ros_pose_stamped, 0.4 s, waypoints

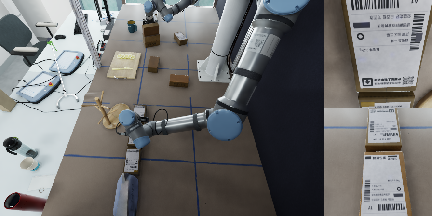R 567 -534 80, 0 -49 -87, -100 1 0, 88. L 573 568 78, -1 -49 -87, 100 -1 -1, 87. Camera 408 1111 1003, 1 -57 -82, -100 -3 1
right_pose: {position: {x: 0.5668, y: -0.5340, z: 0.0805}, orientation: {x: 0.681, y: -0.686, z: 0.182, w: 0.180}}
right_gripper: {position: 0.0878}
left_pose: {position: {x: 0.5733, y: 0.5679, z: 0.0779}, orientation: {x: 0.688, y: 0.681, z: -0.181, w: 0.174}}
left_gripper: {position: 0.0874}

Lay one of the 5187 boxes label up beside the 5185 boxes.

right_pose: {position: {x: 0.4964, y: -0.4912, z: 0.1499}, orientation: {x: 0.585, y: -0.805, z: 0.094, w: 0.029}}
left_pose: {position: {x: 0.5748, y: 0.5694, z: 0.0794}, orientation: {x: 0.688, y: 0.681, z: -0.180, w: 0.176}}
left_gripper: {position: 0.0878}
